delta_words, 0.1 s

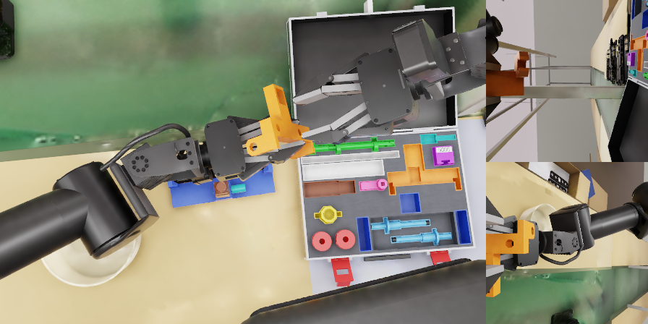R 84 542 142, -85 50 -19, -22 0 98, 39. L 70 637 138, 97 0 23, -23 0 97, 24. Camera 904, 0 99 15, 100 0 0

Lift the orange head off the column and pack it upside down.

R left 8 down 8 near 2 tipaway 0 open 1 L right 0 close 24
